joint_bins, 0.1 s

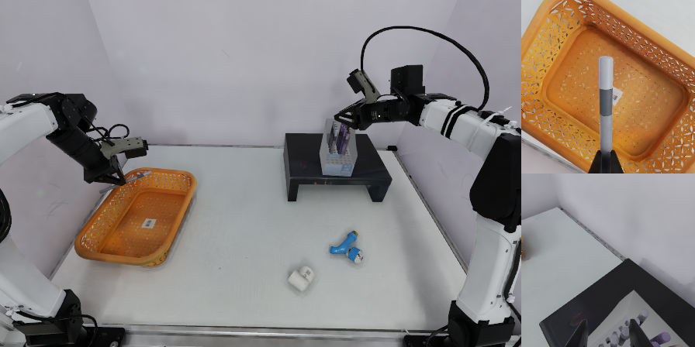R joints 9 113 105 -23 -38 -19, 529 -216 291, 57 71 -42, 77 -64 -2, 31. L joints 5 92 86 -72 17 67, 328 382 195, 21 -26 -94, -89 -46 -7, 7. Camera -169 10 668, 75 1 -66, 2 -100 1

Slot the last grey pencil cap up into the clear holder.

133 122 122 128 129 135 130 111 126 125 149 121 105 0
